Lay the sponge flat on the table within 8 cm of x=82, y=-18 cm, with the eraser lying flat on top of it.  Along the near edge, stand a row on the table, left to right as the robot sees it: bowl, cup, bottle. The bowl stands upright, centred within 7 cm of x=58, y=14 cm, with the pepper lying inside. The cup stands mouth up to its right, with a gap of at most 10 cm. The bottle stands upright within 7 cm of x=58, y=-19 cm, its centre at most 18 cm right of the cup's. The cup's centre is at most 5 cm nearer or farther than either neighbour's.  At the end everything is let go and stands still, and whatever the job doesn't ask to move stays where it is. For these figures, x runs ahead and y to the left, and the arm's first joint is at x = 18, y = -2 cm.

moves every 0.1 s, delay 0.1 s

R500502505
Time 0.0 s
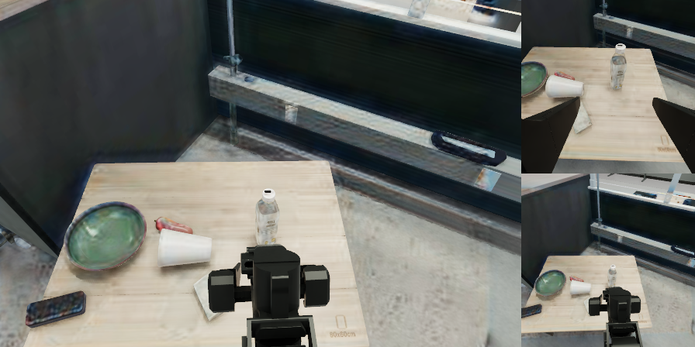C548 R504639320495561579600500506086

R501507520
R502514539502501500500
R503522554503502500500
R505531561503502500500
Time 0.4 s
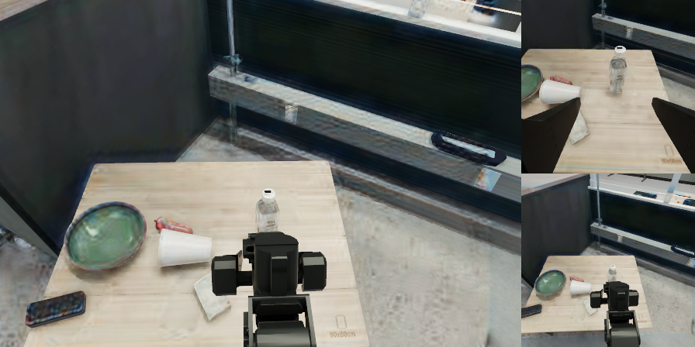C548 R504644330496560580600500505086

R506537562503502500500
R507540557503502500500
R506539549503502500500
R505533537
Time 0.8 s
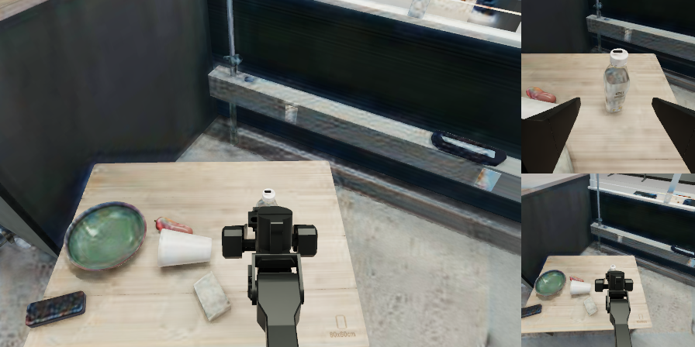C548 R506660353498557582600500503086

R504520522
R501508508
R500500502
hold
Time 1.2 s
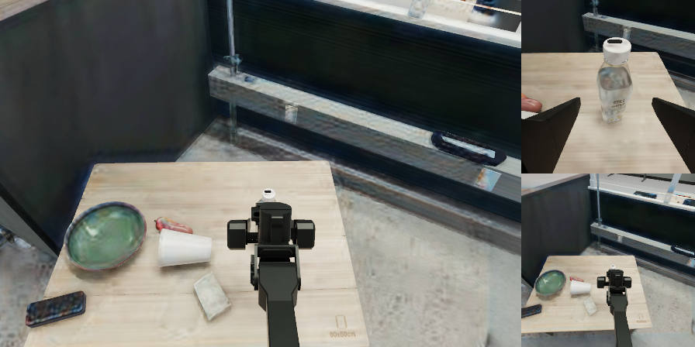C548 R508667361499557582600500502086

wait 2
R500503505
R500506510
R500509513501501500500
R500508513
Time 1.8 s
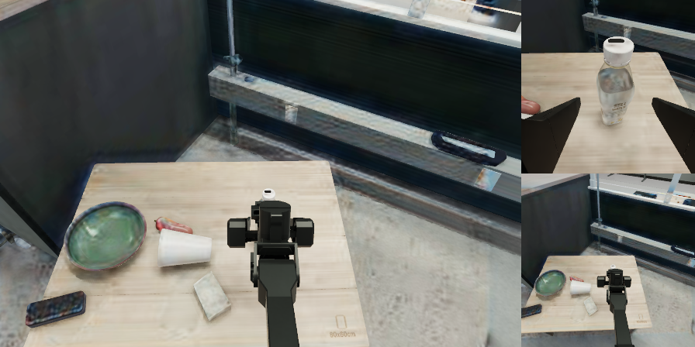C548 R508669364499556583600500502086

R500506509
R500505508
R500507510
R500509512
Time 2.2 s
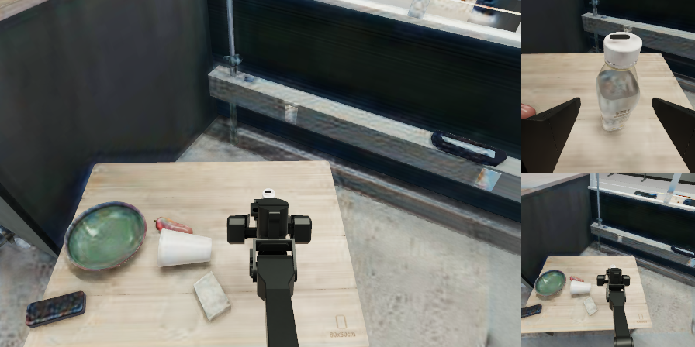C548 R507672367499556583600500501086

R500509513
R500509512
R500507511
R501507510
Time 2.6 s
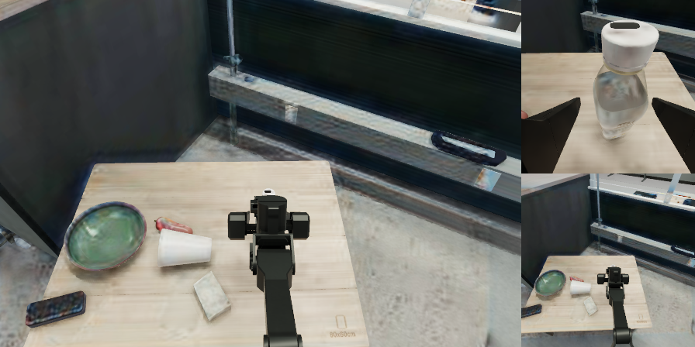C548 R507676372499556583600500501086

R501504507
R501503504
R500502504
R500502503500500500460
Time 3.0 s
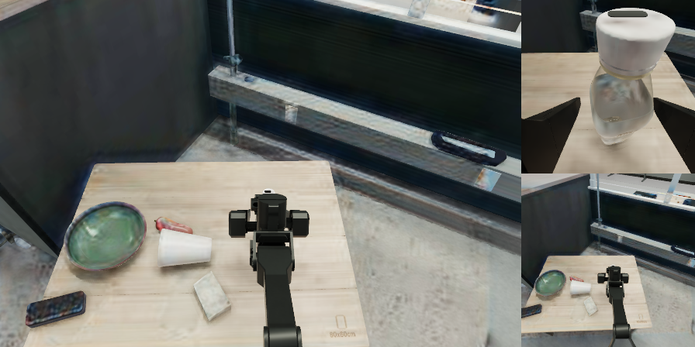C548 R507678374499556583600500501086

R500500501500500500460
R500499500500500500460
R500500500500500500460
R500500500500500500460
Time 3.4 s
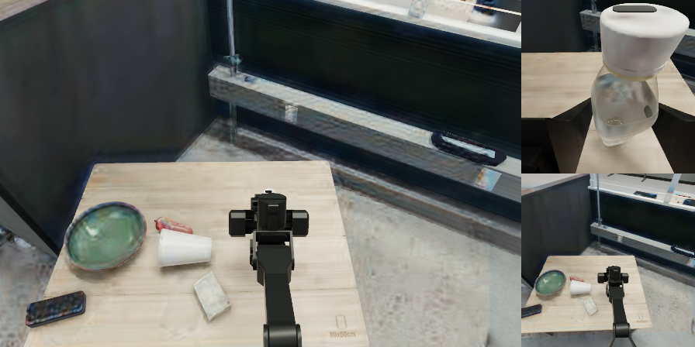C548 R507678375499556583600500501053

R500500500500500500460
R500500500500500500460
R500494500
R500488500
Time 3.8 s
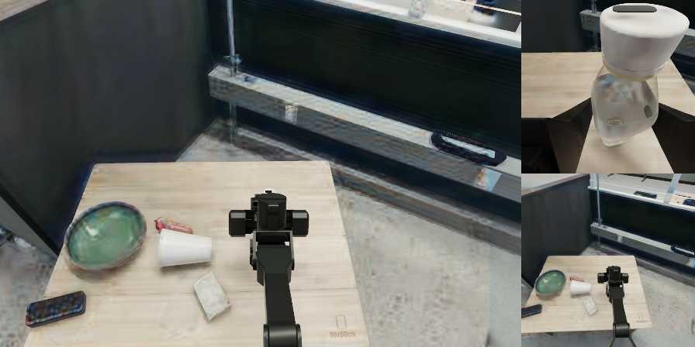C548 R507678375499556583600500501053

R500484500
R500483500
R500484500
R500484500
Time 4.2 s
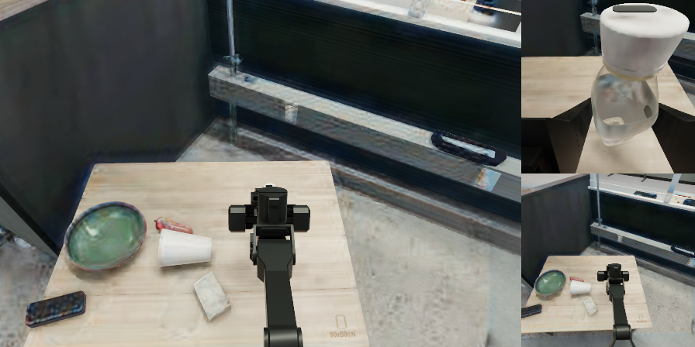C548 R507672375499556583600500501053

R500491500
R500497500
hold
hold
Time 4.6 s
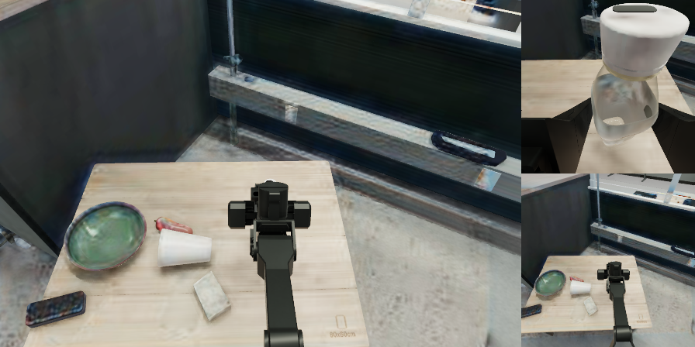C548 R507669375499556583600500501053

R507500496500501500490
R528500486500505500490
R552499471500511500490
R569500456500515500490
R574503445500517500490
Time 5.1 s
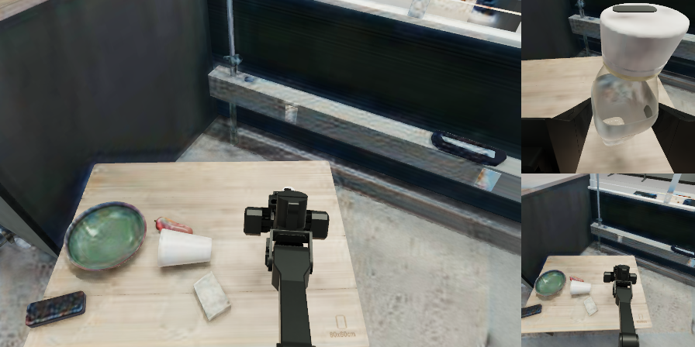C548 R521669367507556582600500491053

R570506439500518500490
R558508440500517500490
R542508449500513500490
R524504467500508500490
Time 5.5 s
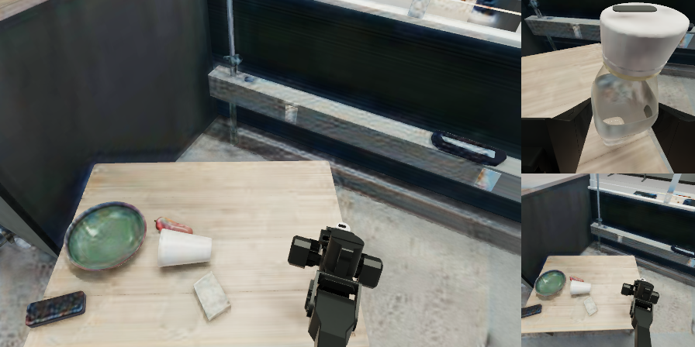C548 R548671344526556578595500468053

R509501486500503500490
R501500497
hold
hold
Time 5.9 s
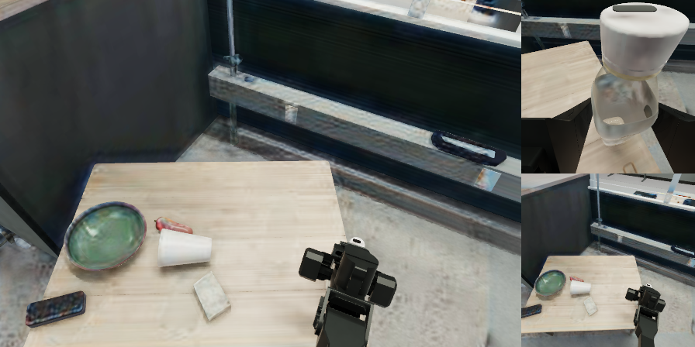C548 R552672338530556577593500463053

hold
R500506500
R500512500
R500515500
R500514499
R500510500
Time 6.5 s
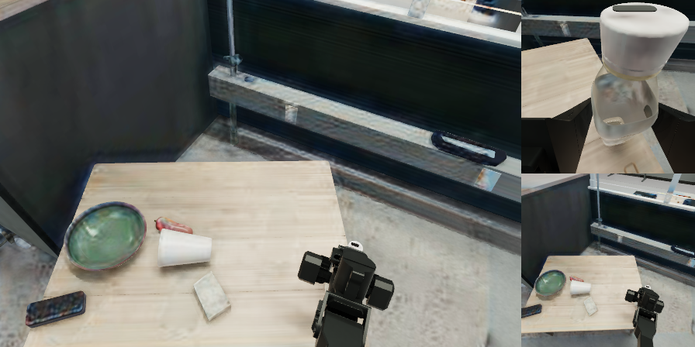C548 R552676338530556577593500463053

R500507500
R500504500500500500523
R500501500500500500523
R500500500500500500522
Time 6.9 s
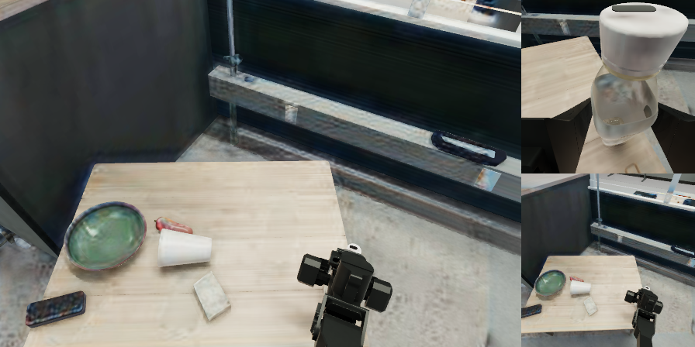C548 R552678338530556577593500463064

hold
hold
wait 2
R498496496500500500509
R496493491500500500509
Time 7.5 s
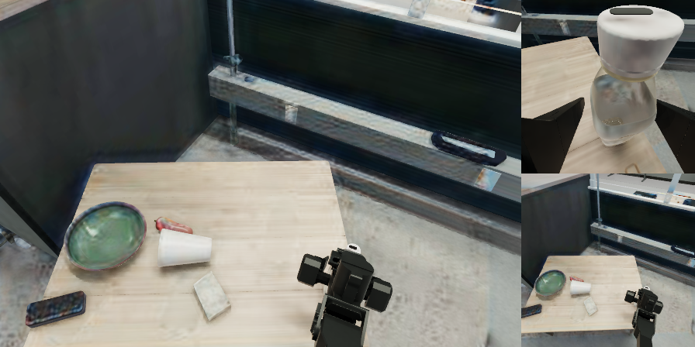C548 R552678338530556577593500463078

R495492489500500500505
R496492488
R496491489
R495492489
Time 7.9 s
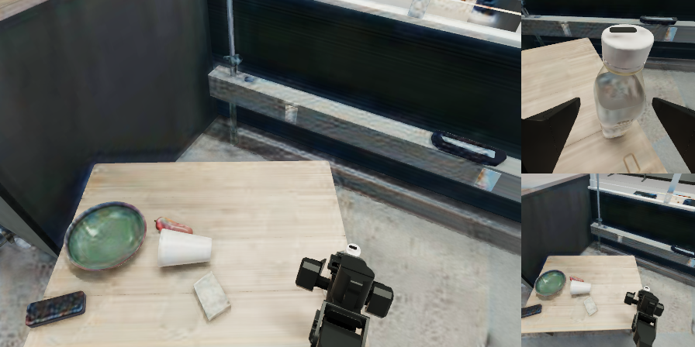C548 R550674334530556577593500463086

R495492489
R498496493
R499499498
hold
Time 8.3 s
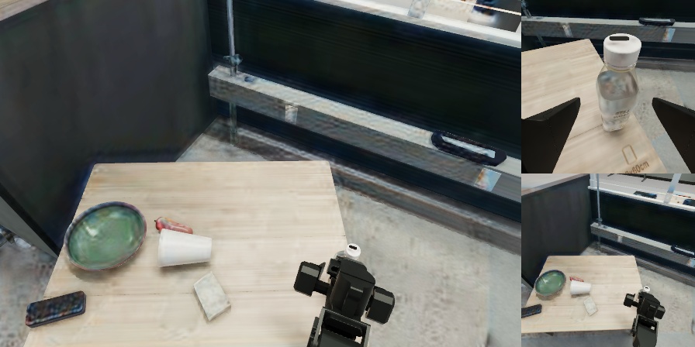C548 R549671331530556577593500463086

hold
R490492498499498500500
R466475492499492500500
R449462485500488500500
R456468484500490500500
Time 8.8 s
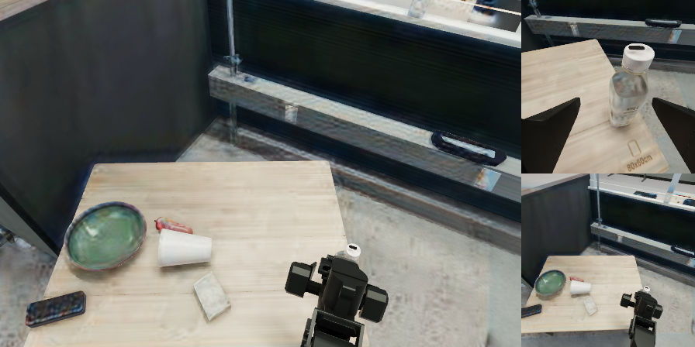C548 R541665329525556579595500470086

R479485491500495500500
R496497497
hold
hold
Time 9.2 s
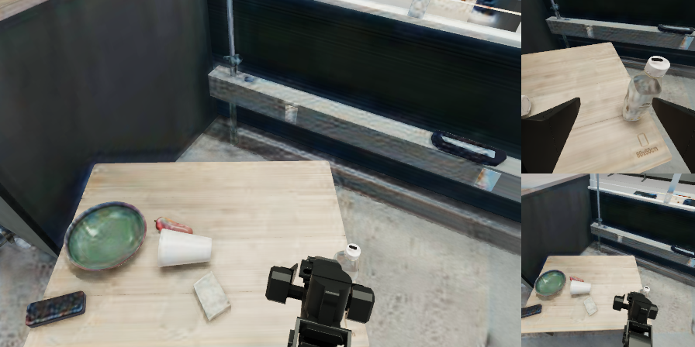C548 R532659325519556580597500477086

hold
R488509506498495500500
R456530520494482499500
R416556529490466498500
R386575523487455498500
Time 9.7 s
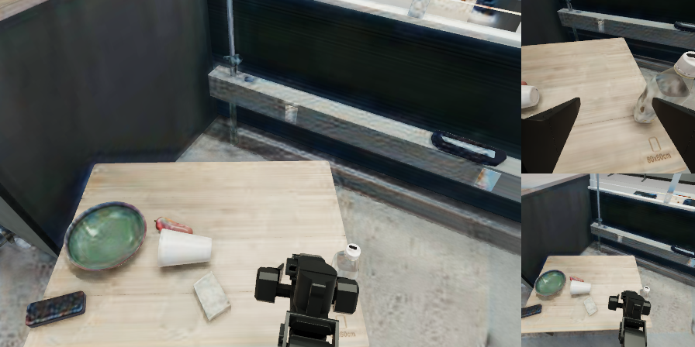C548 R521667330507560580600498493086

R378580504487453498500
R393570487489459498500
R431547483493473498500
R472520491497489499500
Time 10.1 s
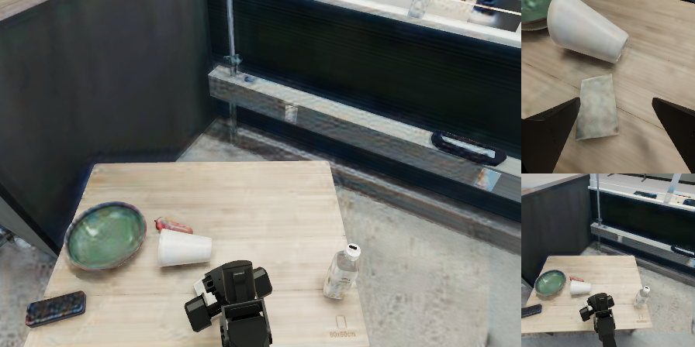C548 R477695330466572560586499550086

R495503498
hold
hold
hold
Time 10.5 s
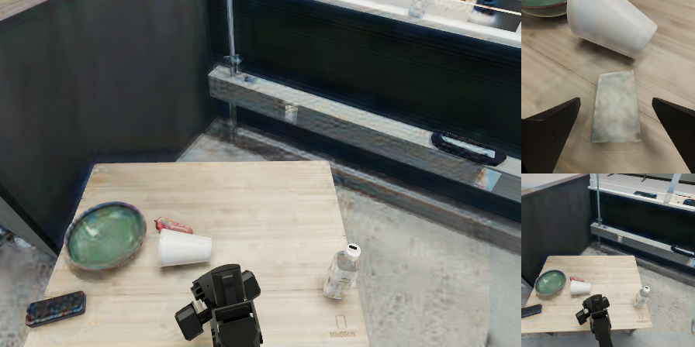C548 R473698329463573557584500555086

hold
R499506503
R498512504
R498510502
R498509502
R497511504
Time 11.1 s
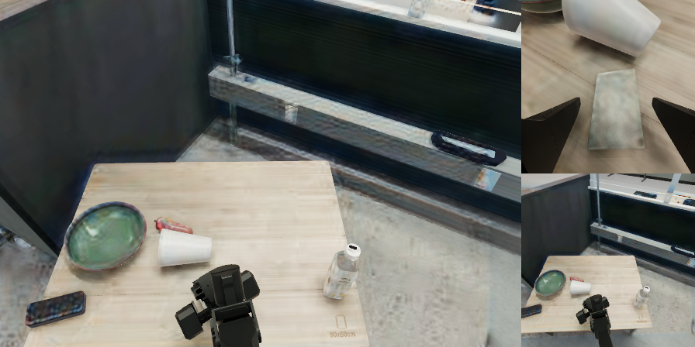C548 R473701330463573557584500555086

R497515505
R499509502
R499506501
R499505501
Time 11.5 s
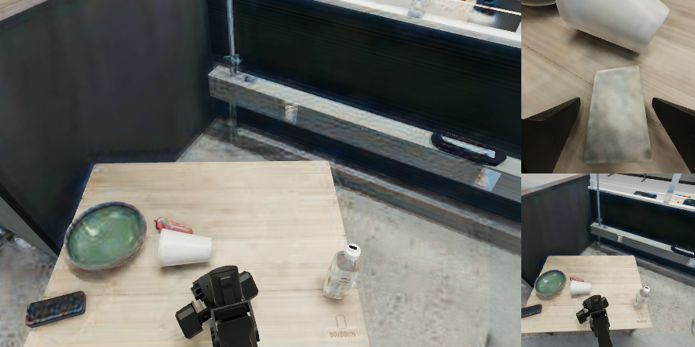C548 R472705331463573557584500555086

R499503501500500500460
R500501500500500500460
R500500500500500500460
R500500500500500500460
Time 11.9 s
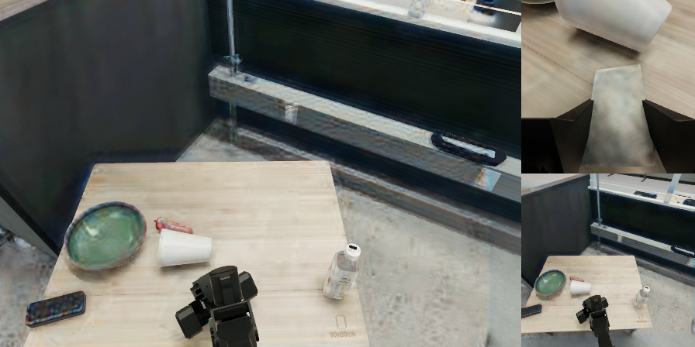C548 R472706331463573557584500555048

R500500500500500500460
R500500500500500500460
R500500500500500500460
R500494499
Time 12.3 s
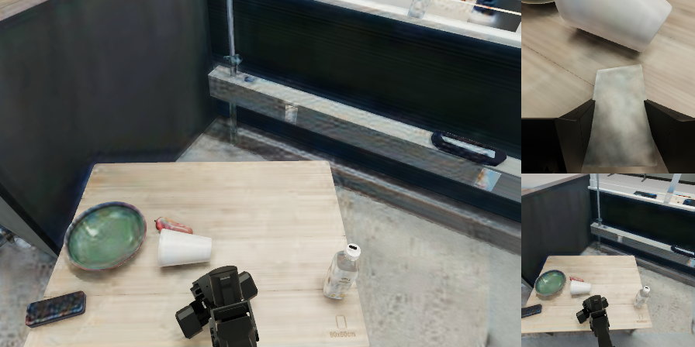C548 R472706331463573557584500555046

R500488500
R500485500
R500485500
R500485500
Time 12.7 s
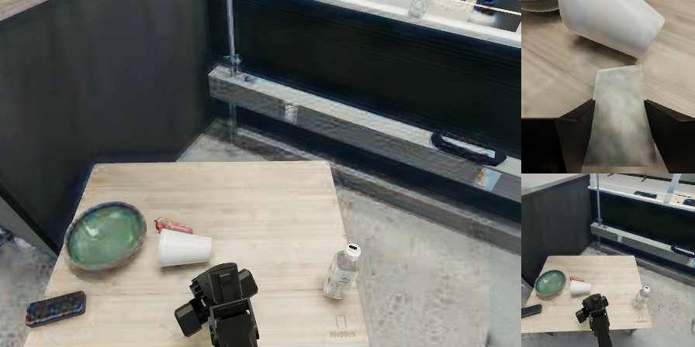C548 R472702331463573557584500555046

R500484500
R500484500
R500486500
R500486500
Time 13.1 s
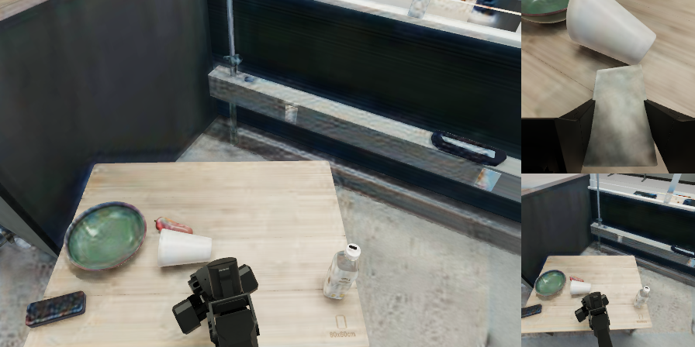C548 R472696331463573557584500555046

R500485500
R500484500
R500485500
R500485500
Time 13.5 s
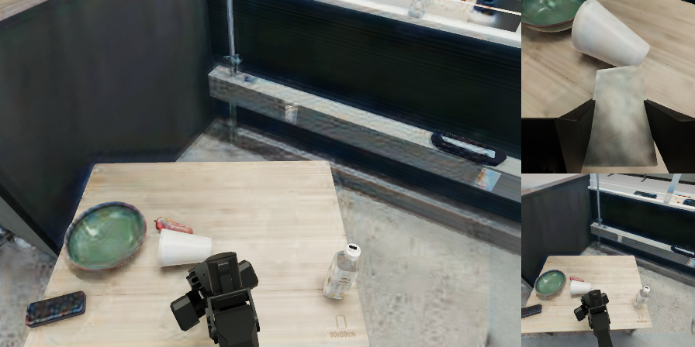C548 R472690331463573557584500555046

R500485500
R500484500
R500485500
R499491500
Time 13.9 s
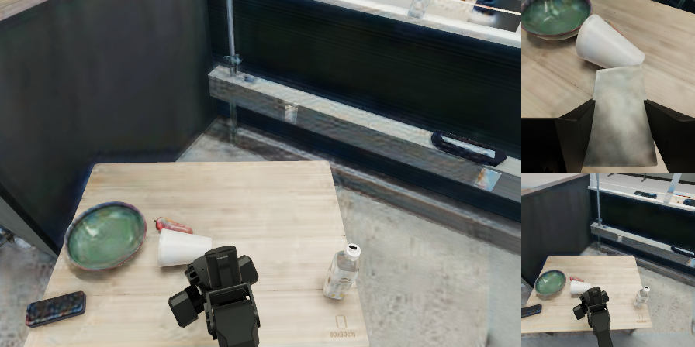C548 R472684331463573557584500555046

R500498500
hold
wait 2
R502500505500501500490
R510500518500505500490
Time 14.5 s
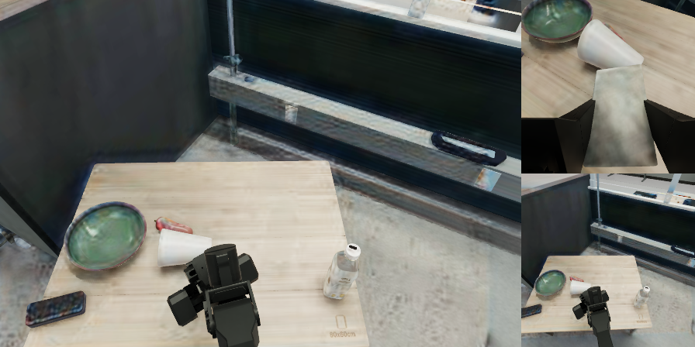C548 R472683332463573557584500555046

R522499537500511500490
R534500552499516500490
R547503562500520500490
R559508566500523500490
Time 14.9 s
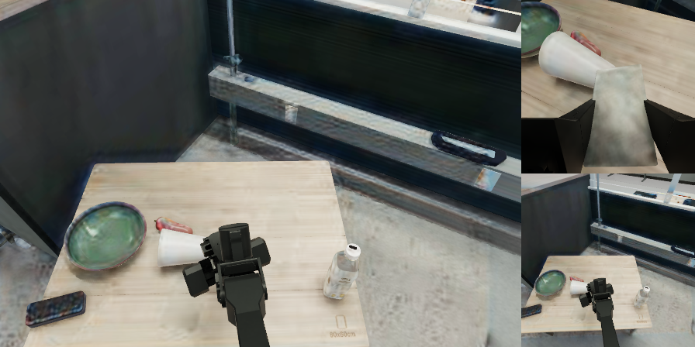C548 R482683348473574562592500540046

R569514566500524500490
R576517562501524500490
R578522552500523500490
R575524542500521501490
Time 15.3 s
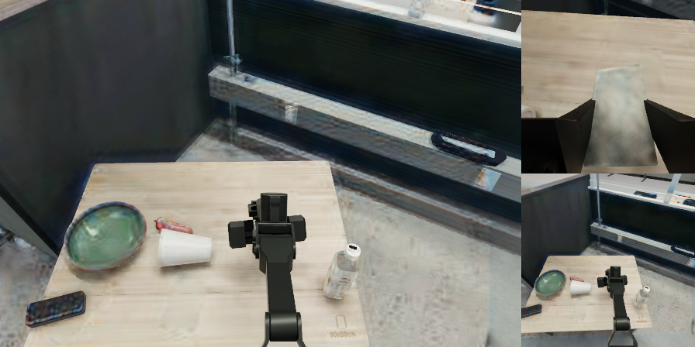C548 R509690373495574567600500508046

R567522531501518500490
R552518520501514500490
R531511511501509500490
R512504504500503500490
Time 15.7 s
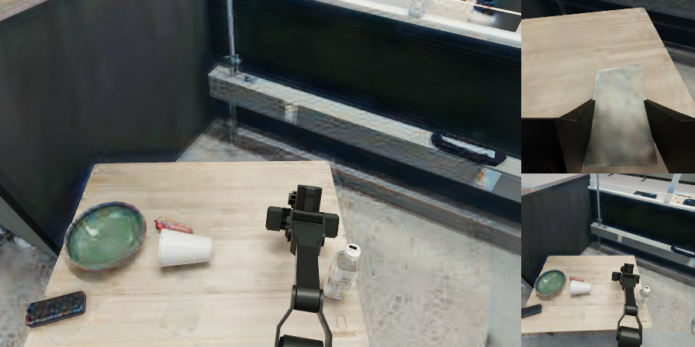C548 R534699384511573567599500485046

R502501501
hold
hold
hold
